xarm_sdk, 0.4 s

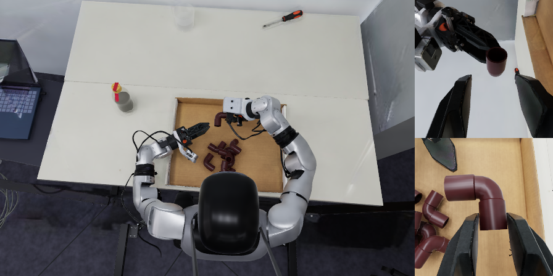R 354 -11 121, 12 61 -78, 99 -3 13, 22. L 311 60 117, 46 -88 10, 14 -3 -99, 39. Camera -24 53 1003, 32 0 -95, 5 -100 2
right.set_servo_cartesian([353.6, -10.5, 121.4, 170.6, -37.7, 94.1])
right.set_gripper_position(233)
left.set_servo_cartesian([311.4, 59.6, 116.9, -84.4, 6.4, -151.9])
left.set_gripper_position(409)

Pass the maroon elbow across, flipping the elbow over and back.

right.set_servo_cartesian([356.4, -9.6, 126.6, 169.4, -38.3, 94.8])
right.set_gripper_position(107)
left.set_servo_cartesian([311.0, 58.3, 116.0, -84.7, 6.3, -151.9])
left.set_gripper_position(398)
